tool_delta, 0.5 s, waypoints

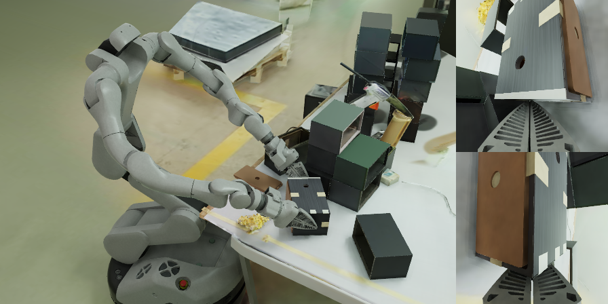R 310 1202 1287, 82 56 13, 56 -83 3, 0. L 322 1204 1521, 66 66 -36, -72 69 -5, 0. Camera 1264, 0 56 83, 100 0 0

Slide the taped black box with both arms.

R474514511497493505500 L526473532502505509500
